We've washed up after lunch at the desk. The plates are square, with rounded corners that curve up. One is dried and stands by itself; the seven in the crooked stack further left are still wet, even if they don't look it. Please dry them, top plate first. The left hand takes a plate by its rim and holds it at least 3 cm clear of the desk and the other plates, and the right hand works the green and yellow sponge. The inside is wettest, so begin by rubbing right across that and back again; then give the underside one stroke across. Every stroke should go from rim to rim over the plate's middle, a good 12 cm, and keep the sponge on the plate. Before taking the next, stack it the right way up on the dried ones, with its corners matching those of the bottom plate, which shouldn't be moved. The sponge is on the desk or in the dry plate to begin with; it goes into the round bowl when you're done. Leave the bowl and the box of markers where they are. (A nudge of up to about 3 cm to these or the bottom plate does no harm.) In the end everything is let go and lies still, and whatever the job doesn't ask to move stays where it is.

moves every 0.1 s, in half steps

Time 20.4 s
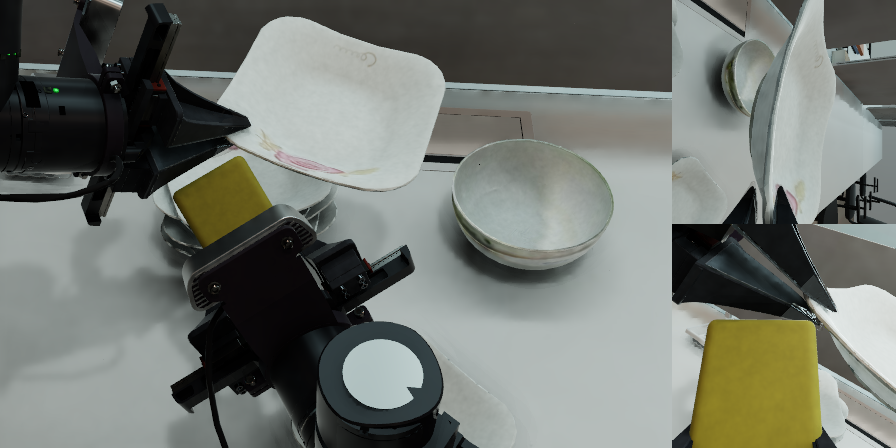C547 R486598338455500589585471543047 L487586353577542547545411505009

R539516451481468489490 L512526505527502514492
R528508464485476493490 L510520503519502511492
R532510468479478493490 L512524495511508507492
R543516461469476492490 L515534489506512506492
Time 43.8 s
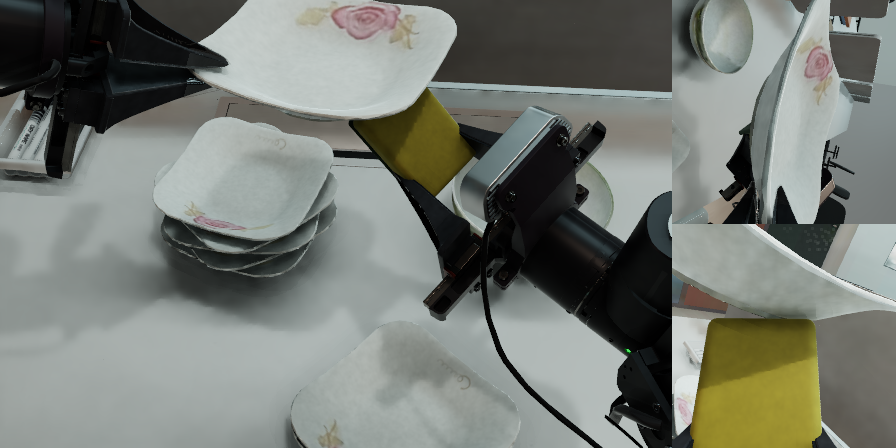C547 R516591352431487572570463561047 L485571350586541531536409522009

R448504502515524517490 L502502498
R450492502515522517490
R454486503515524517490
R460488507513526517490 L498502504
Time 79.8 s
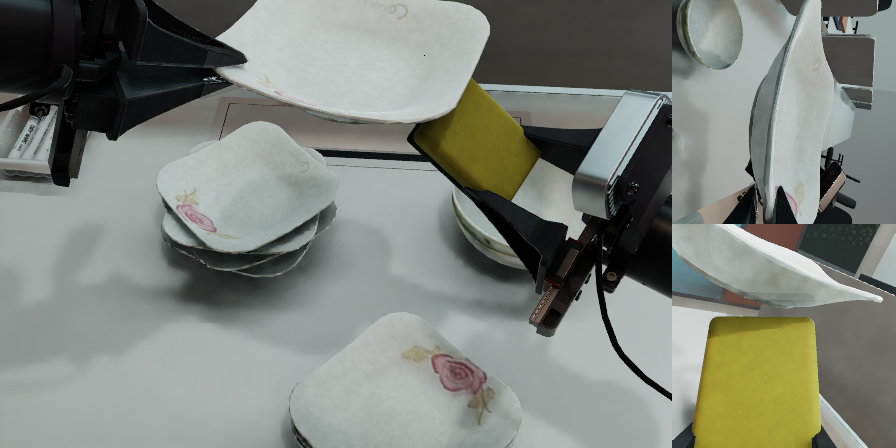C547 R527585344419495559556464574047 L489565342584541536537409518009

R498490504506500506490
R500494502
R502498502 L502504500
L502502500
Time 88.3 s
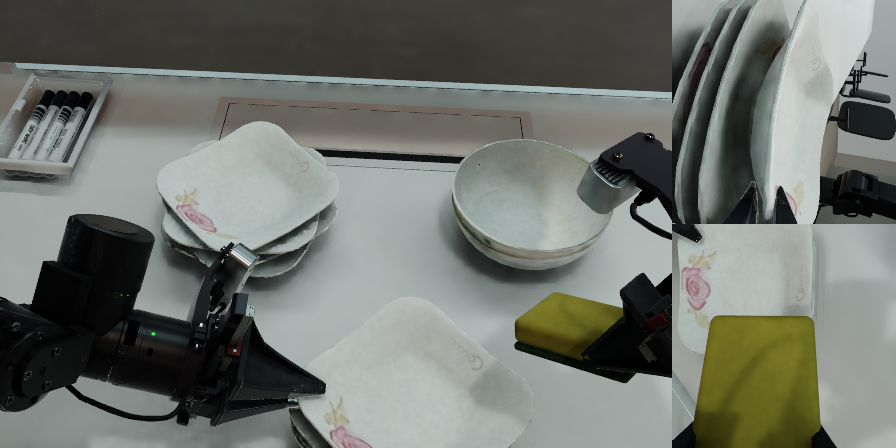C547 R547602319453587515569526567047 L500631326593537497537407495009

L498512502
L498510500
L498508500500500502514
L498508500498500502510
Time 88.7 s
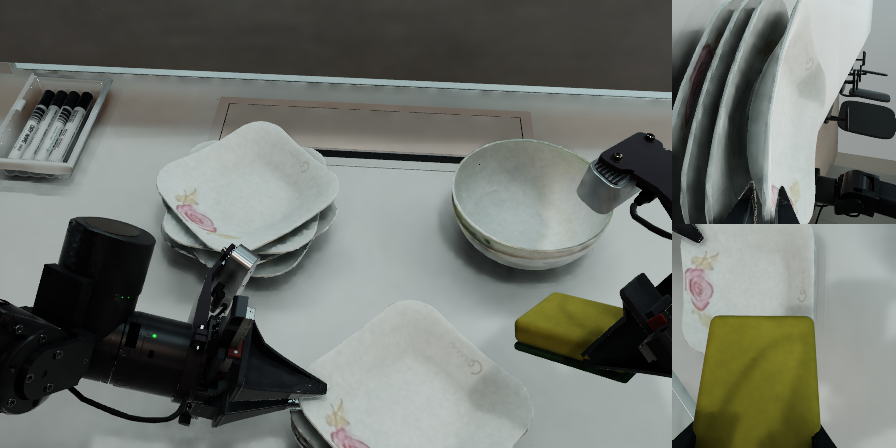C547 R547602319453587515569526567047 L500631326593537497536407494015

L498508500498500502507
L496512502
L496510502
L496508502
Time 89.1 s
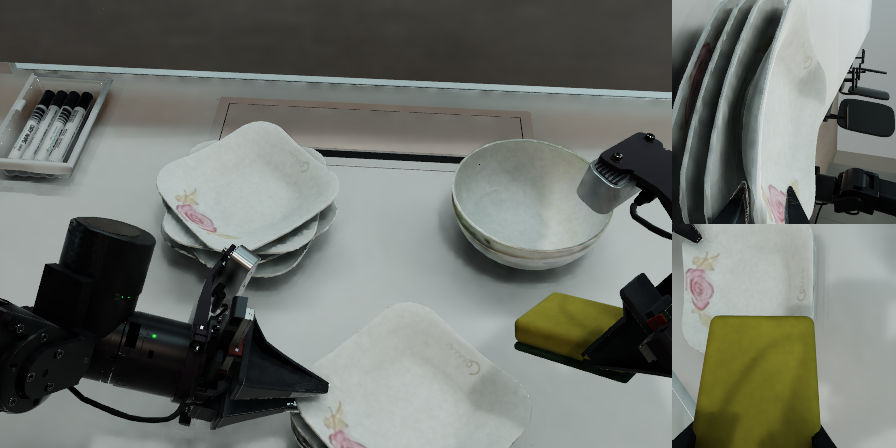C547 R547602319453587515569526567047 L500631325593537496536407494019

L494510502
L492512503
L482508501
L474506500
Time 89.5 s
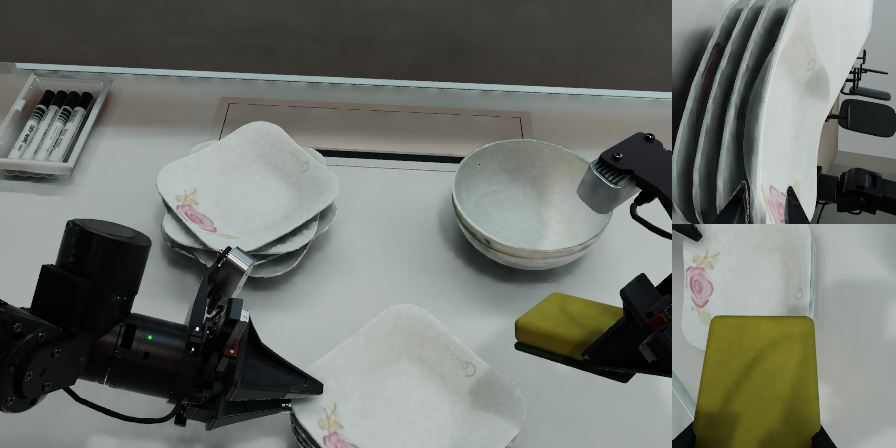C547 R547602319453587515569526567047 L498632326593537496537407494019

L458500499
L446496500
L448492502496492502500
L456492503494488502500
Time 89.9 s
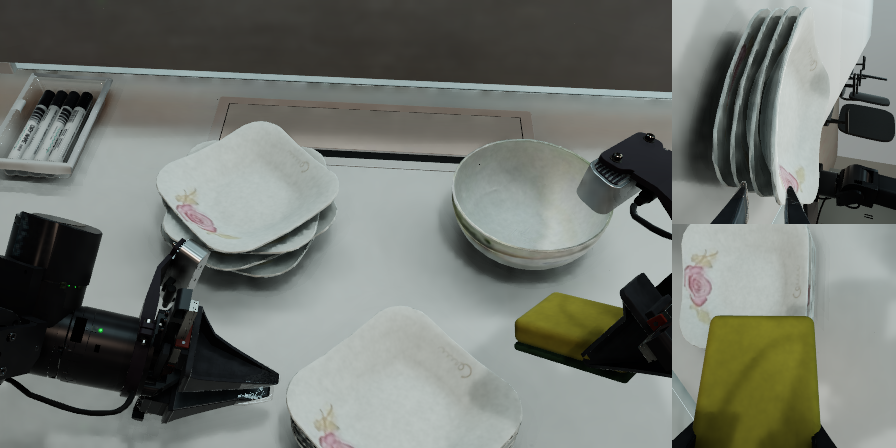C547 R547602319453587515569526567047 L489630327593537500537407495019

L469494508494480502500
L475496514494474502500
L482498523494466504500
L484496531496460504500
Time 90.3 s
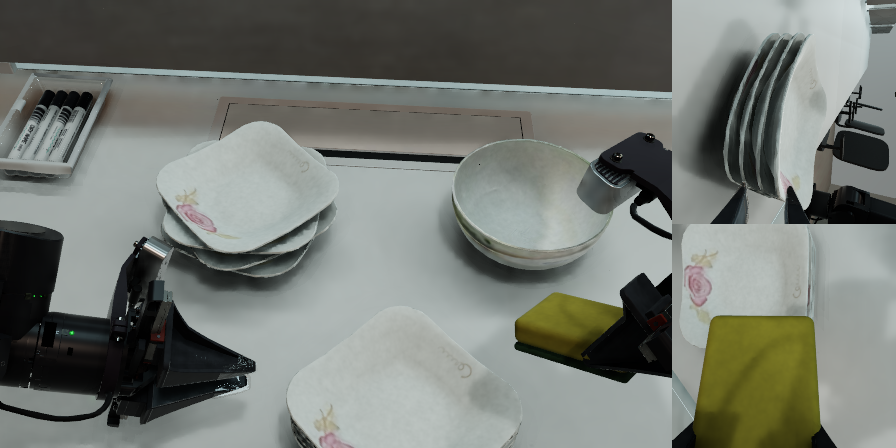C547 R547602319453587515569526567047 L485629330592538513538407503019

L486498535496456502500
L490498535496456502500
L493498539496454502500
L491496539494454500500
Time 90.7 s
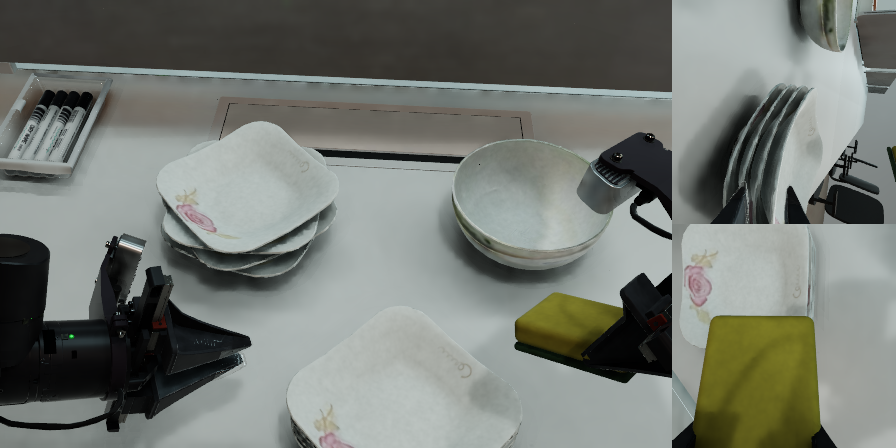C547 R547602319453587515569526567047 L484628335585539534537408514019

L491498539494452500500
L491498537494452500500
L491498537496452500500
L489498537496454500500
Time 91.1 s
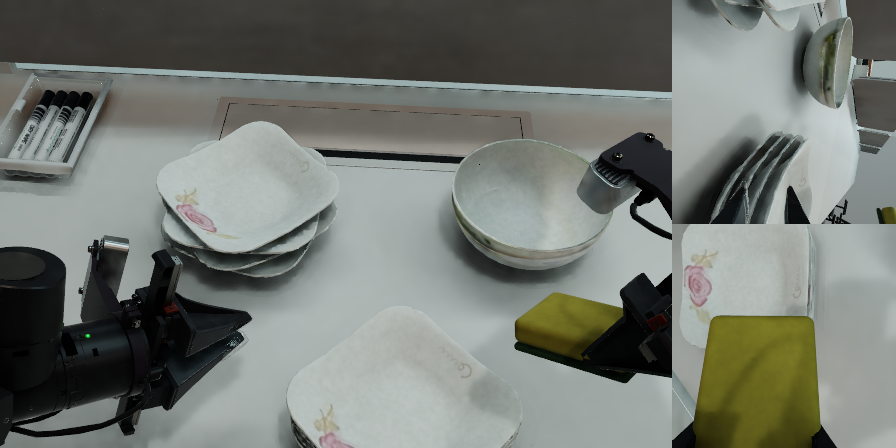C547 R547602319453587515569526567047 L484628340576541551533409524019

L487500537494454498500
L487500537494454498500
L489498537494454498500
L486500535494456498500
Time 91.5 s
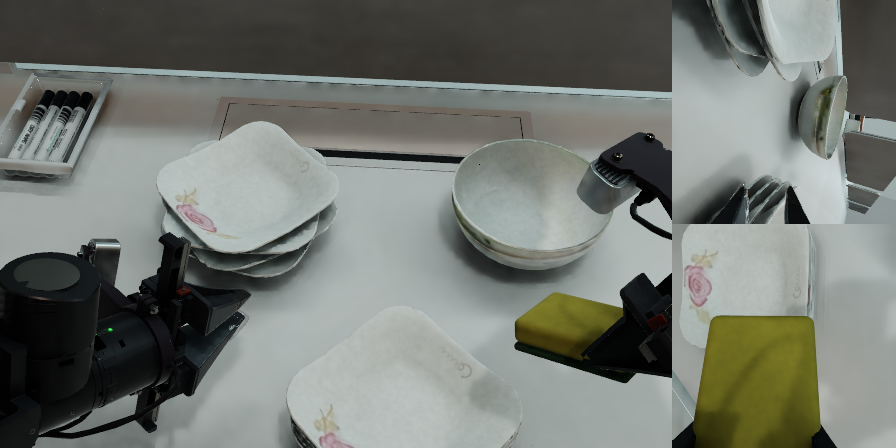C547 R547602319453587515569526567047 L483627345561542567525409534019

L484504535492456499500
L482508533492454501500
L482510533492454501500
L480510535494454502500
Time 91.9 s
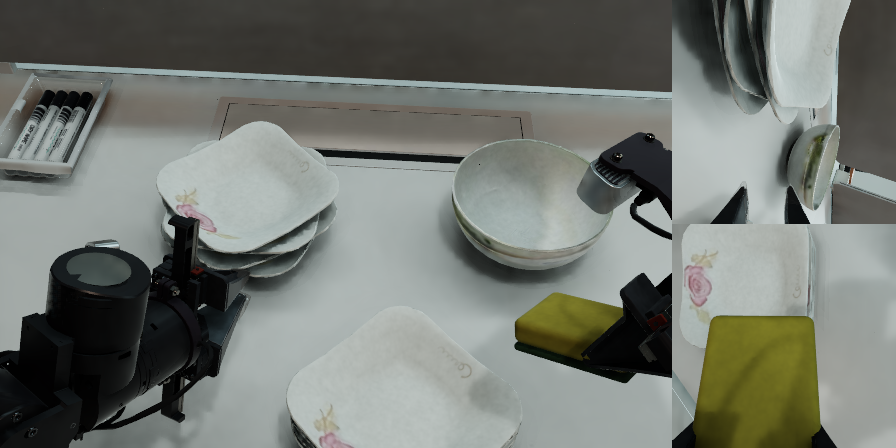C547 R547602319453587515569526567047 L482628352542545579514411543019

L479512538496456502500
L478512534498458504500
L480510525498468504500
L481508519500474504500
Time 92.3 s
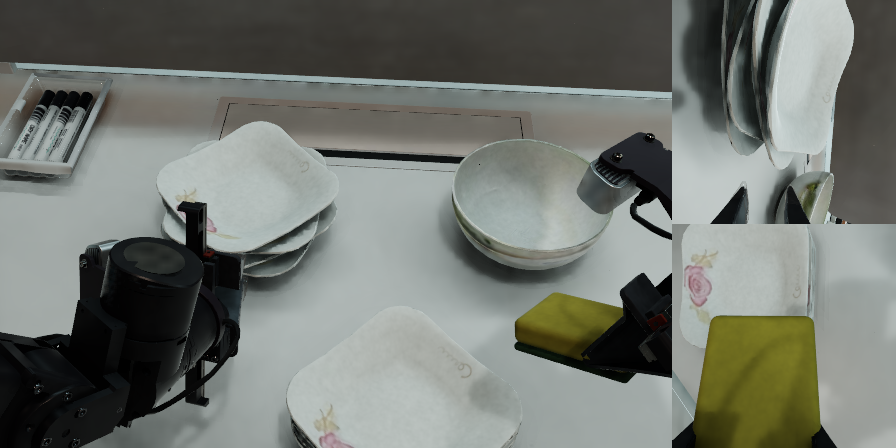C547 R547602319453587515569526567047 L481629357525546585507412546019

L483508517502478506500
L483510517502478506500
L483506517504478506500
L483504517504478506500
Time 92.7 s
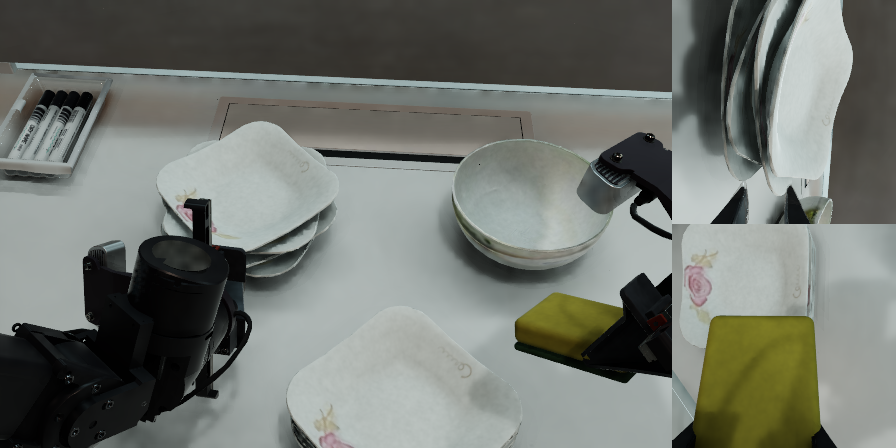C547 R547602319453587515569526567047 L480631360516546587505411546019

L485504517504480506500
L485502511502484504500
L486502505502490502500
L488502501500492502500
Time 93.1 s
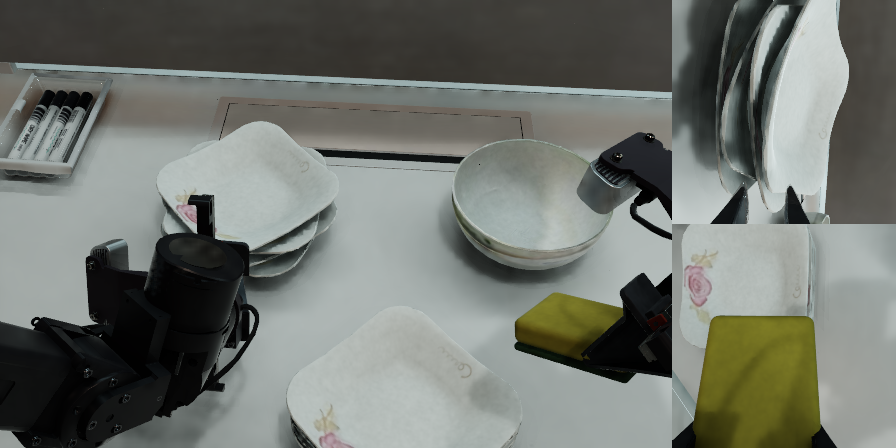C547 R547602319453587515569526567047 L479631362511545589504411545019

L488502501500494502500
L488502501500494502500
L488502501500494502500
L490502501500494502500
L492502501
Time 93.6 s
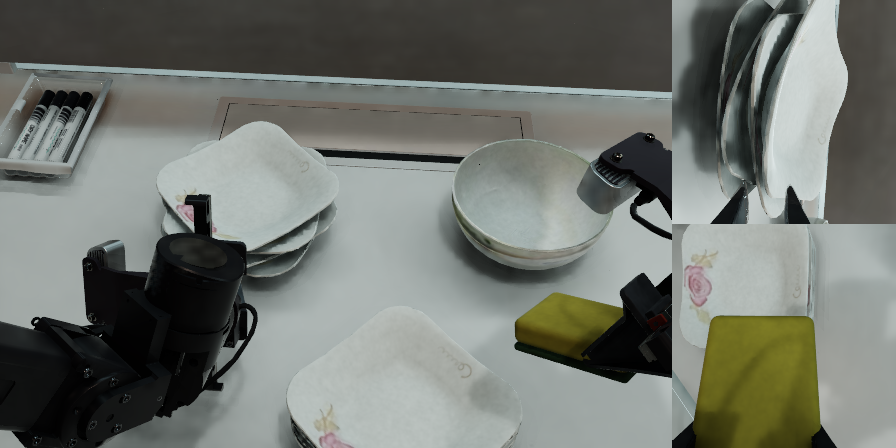C547 R547602319453587515569526567047 L478631362509545589503411545019

hold
hold
hold
L494498502502502500500
L490496507504504498500
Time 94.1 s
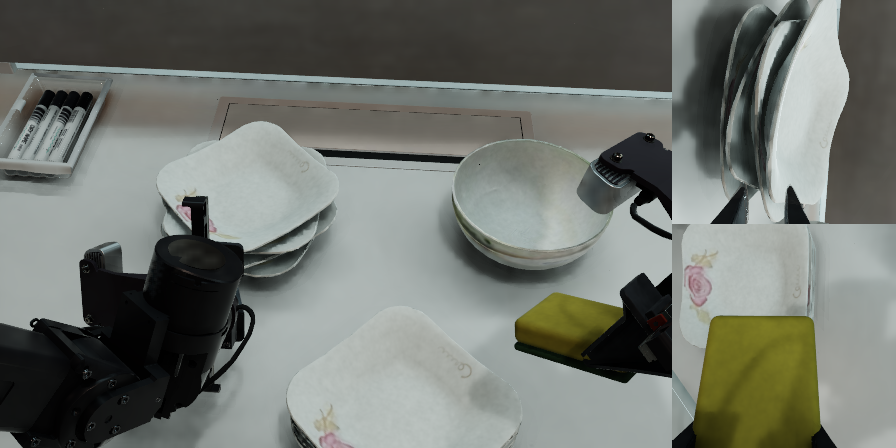C547 R547602319453587515569526567047 L477631362508545589503411545019

L499502514504506498500
L506508522504504498500
L512512525
L510510529
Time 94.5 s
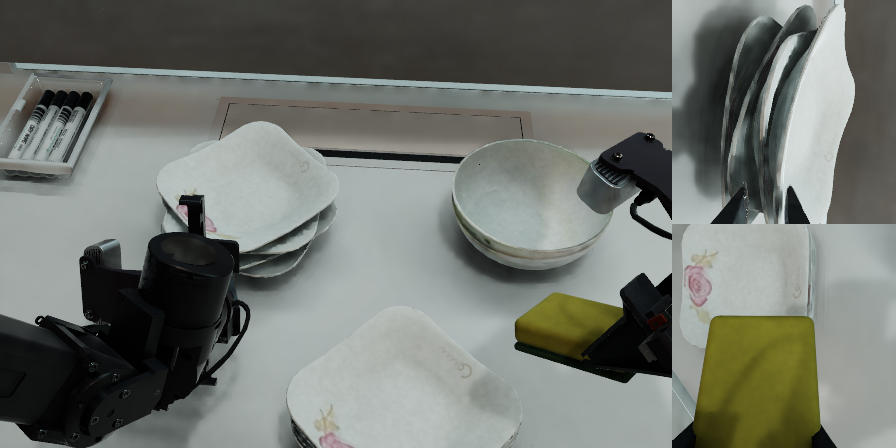C547 R547602319453587515569526567047 L476634366509544589503410544019

L510498525
L509490517
L509488511510504497495
L507492508518504497495
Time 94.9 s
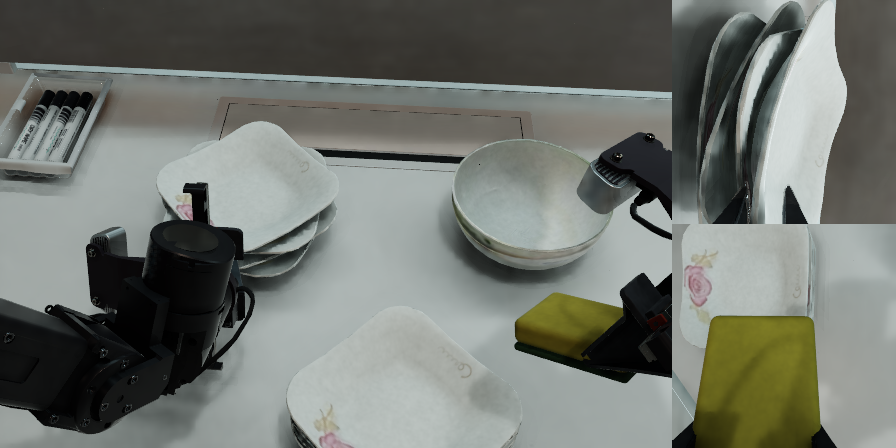C547 R547602319453587515569526567047 L477634369509541591502409541016

L504494504514502497484
L504490502508502499486
L504490502506502500493
L504490504506500498493
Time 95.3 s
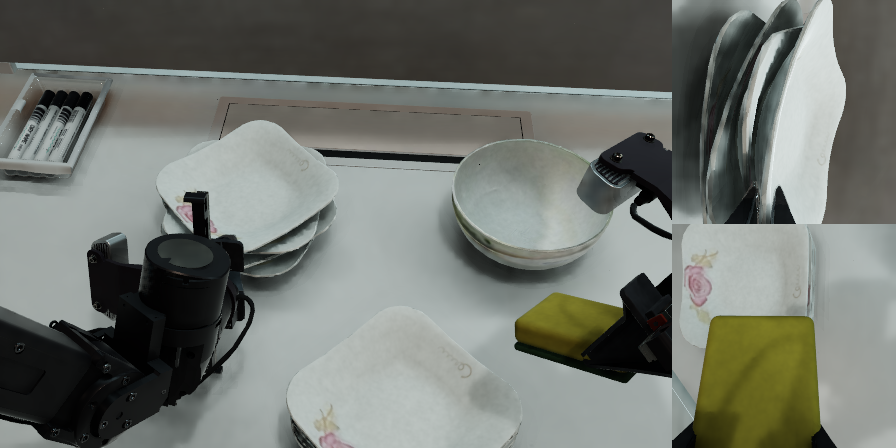C547 R547602319453587515569526567047 L477634369510538592503408538008

L504488504506500498493
L502478504
L502468504
R498500500 L502450504
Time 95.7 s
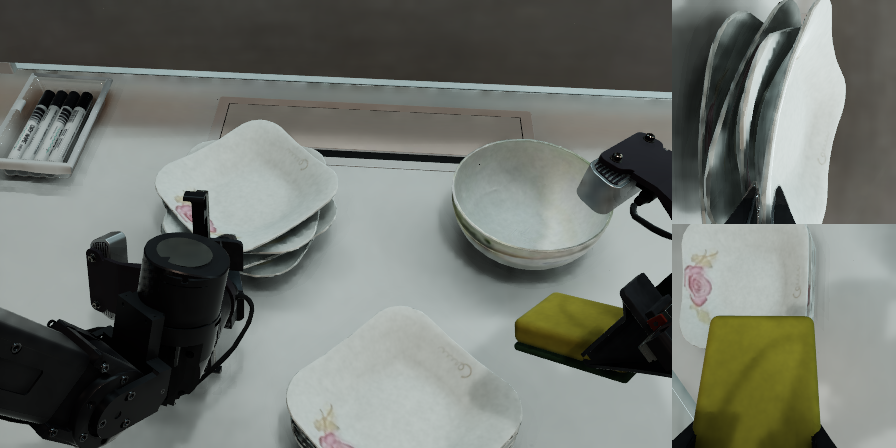C547 R547602319453587515569526567047 L477633369510539592503408539008

R496500500500498500490 L504436504506500496493
R494500500502496502490 L510436497502508500493
R492502501 L513444489498518504493
R488502501502494504490 L521454480495530510493
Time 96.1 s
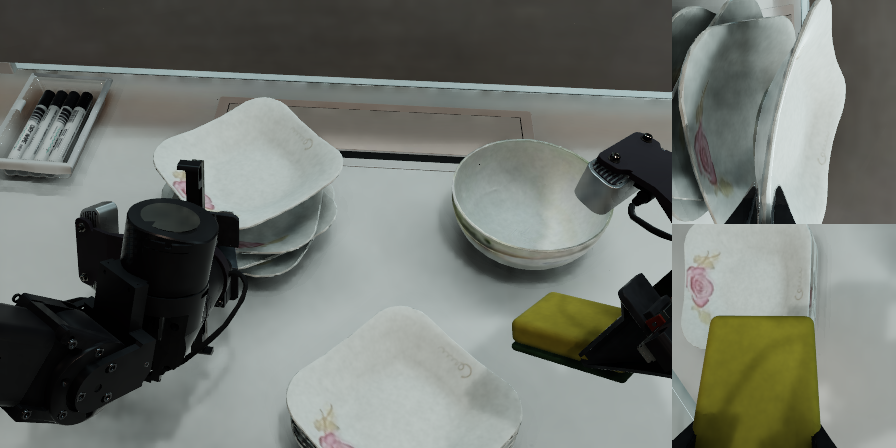C547 R546603319452587515568526568047 L478624367515540590507408540008

R488502501502494504490 L524458476493536513493
R488502501502492504490 L528458472493540513493
R488502501502492502490 L530460468493544513493
R488504501502492502490 L530460466495544512493
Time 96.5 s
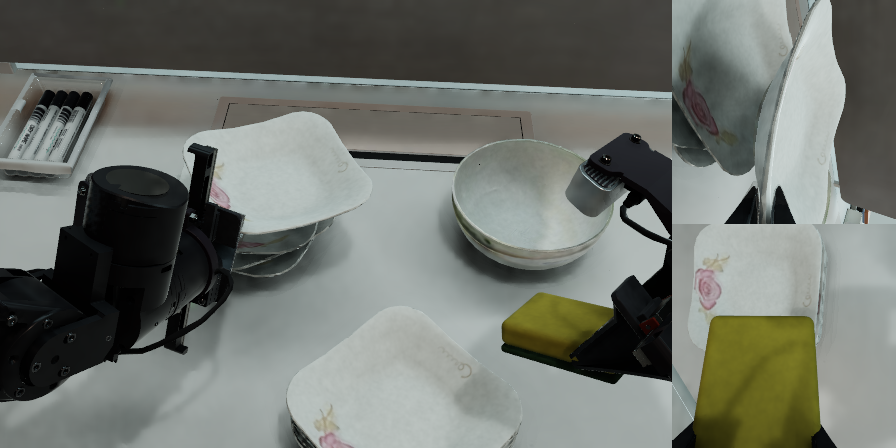C547 R544603319450586514565527571047 L482619361532549581525413542008

R486502501502492502490 L530462464495544514493
R486504501502492502490 L531460462495544512493
R486504501502494504490 L529460462495544512493
R488504503502494504490 L529460460497544512493
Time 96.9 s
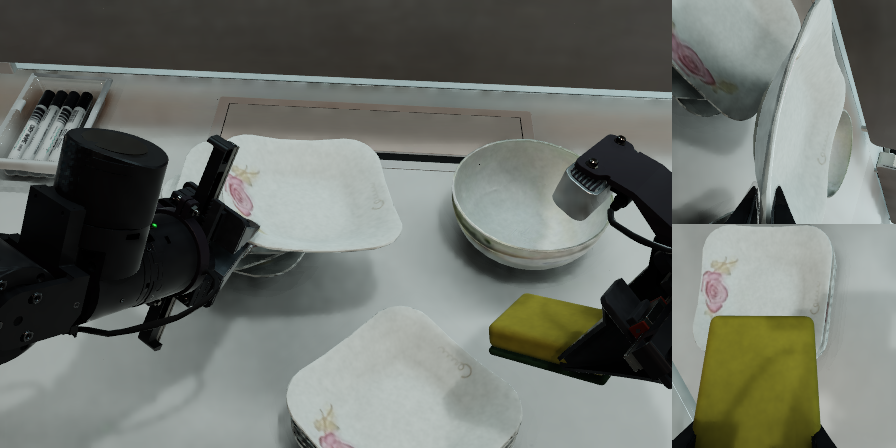C547 R542603319448585513562527574047 L486615354546557568543419539008

R488502503502492502490 L527462460497544512493
R488502501502492502490 L529462458497544510493
R486502501502492502490 L529460458495544510493
R486502501502494504490 L527460458495546508493
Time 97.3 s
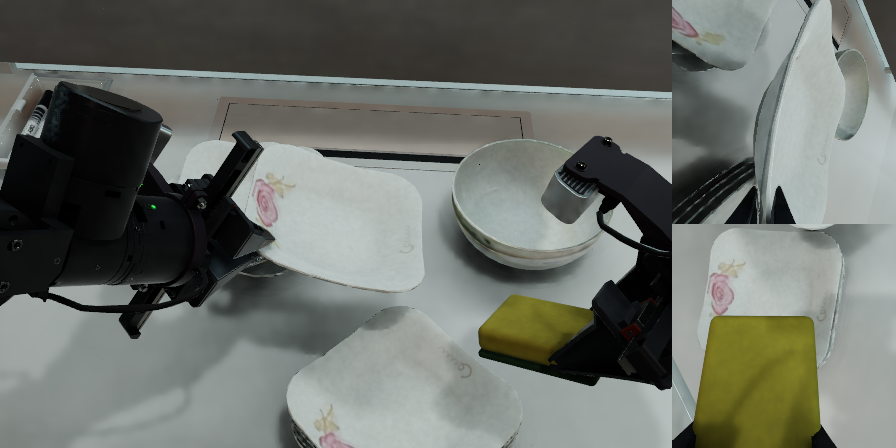C547 R540603319447584512559527576047 L490610347555565553559425530008

R486502503502494504490 L527460456495546508493
R488502503502494502490 L527464454495546508493
R488502501502492502490 L525468456494542506493
R492502501502494502490 L520476469496532502493
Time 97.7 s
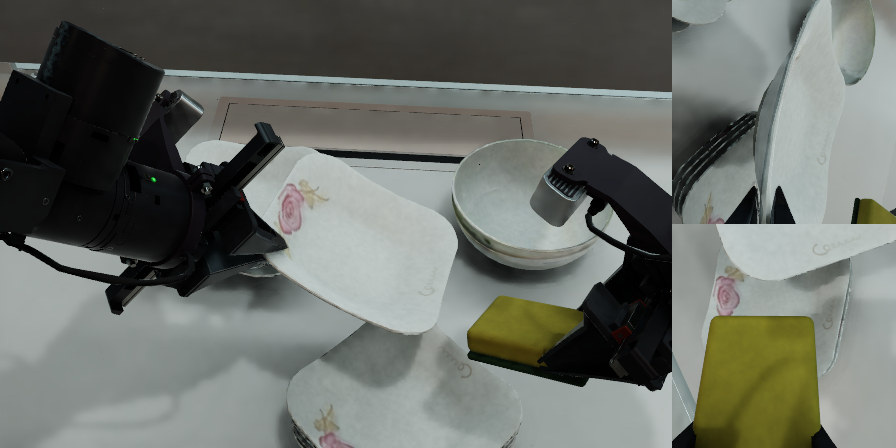C547 R539603319446583510556527578047 L492605340561571536570431519008

R492500503 L518478471496528500493
R492502503502496502490 L518478473496528500493
R492502501 L518474473496528500493
R494502500 L518478477496522498493
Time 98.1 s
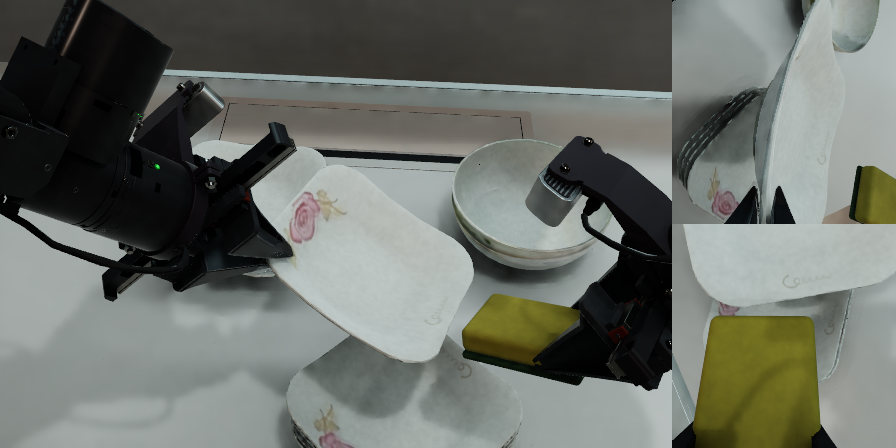C547 R538603319445583510555526580047 L494603337562574527574434511008

R494502500500496502490 L517480479496520498493
R494502500 L517482479496520496493
R494502500 L516480477496522496493
R494500500502496502490 L516478477496522496493
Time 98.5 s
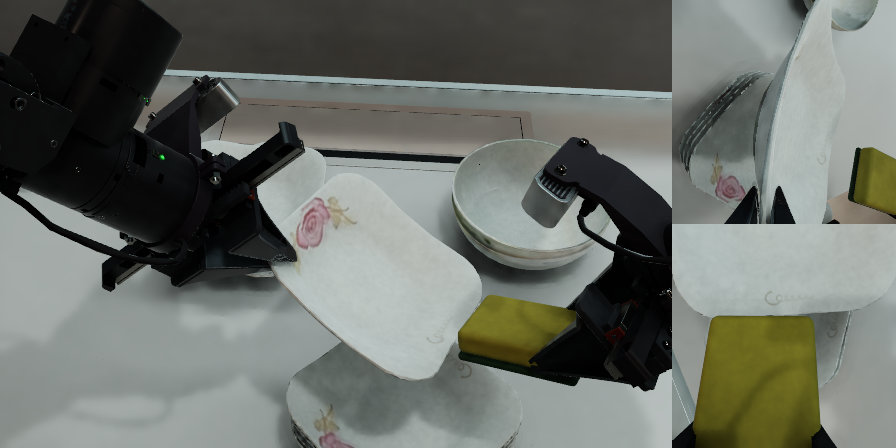C547 R537603319444582510553526580047 L495601335561576520577436506008

R496500500 L515480479496520496493
L515484483498514494493
L513488485497510492493
L513486489497508492493
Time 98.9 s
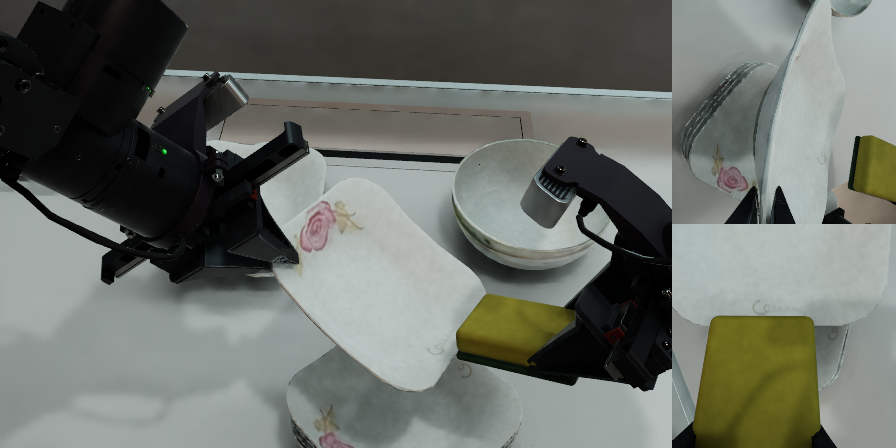C547 R537603319444582510552526581047 L495600334561577517578437503008

L511488489497506492493
L511488489497506492493
L513486491497506492493
L510488493499506492493
L506492496500504494493
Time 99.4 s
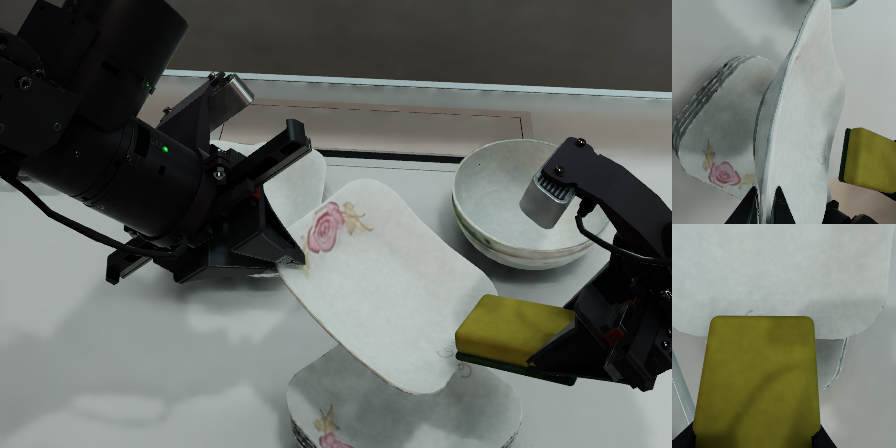C547 R537603319444582510552526581047 L496599333564576515576435502008

L502496498
hold
hold
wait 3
R494504496495500490490
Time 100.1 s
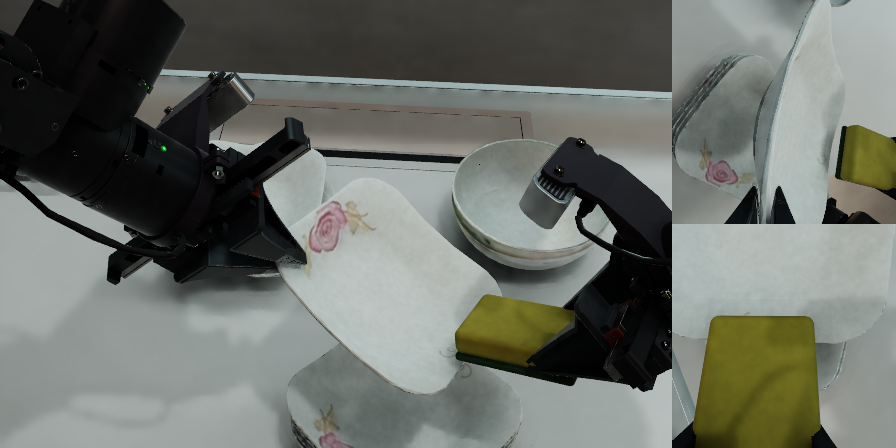C547 R536604319444582509552526581047 L496599333565575514575434502008

R487506493493502482490
R492510495495504484490
R500512498497504490490
R491514511500504494490
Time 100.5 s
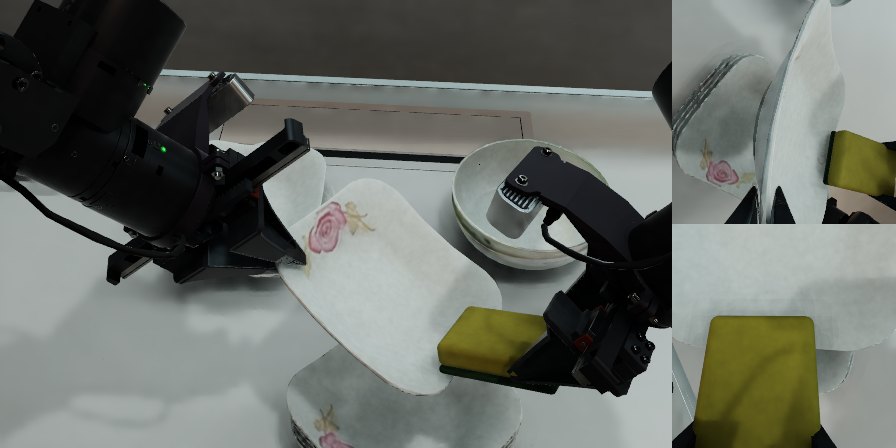C547 R534605318448585507553525581047 L496599332565575514575434502008

R479514520
R460516531
R449514540 L506494502
R447500548 L506494502
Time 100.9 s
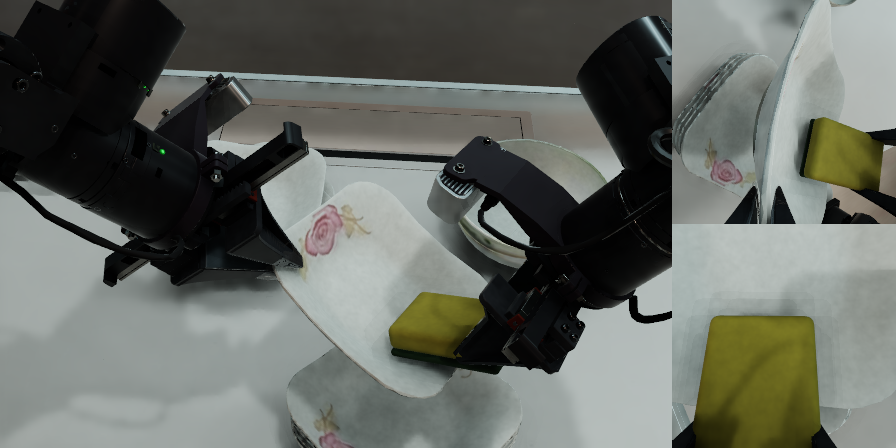C547 R525607324449586507553525581047 L495600333563576514576436502008

R451486550 L506494502
R466486534 L508494497
R468484532 L508494497
R461478539 L506496496
